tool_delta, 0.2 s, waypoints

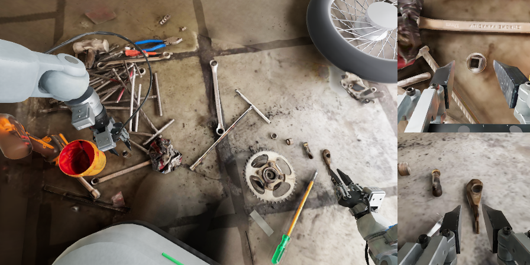R 460 665 72, -4 51 86, 100 0 5, 24. L -258 654 141, 17 91 -38, -92 0 -39, 43. Camera 704, 0 95 30, 100 0 0

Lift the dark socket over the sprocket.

R525495487500501499501 L497502508500500500501
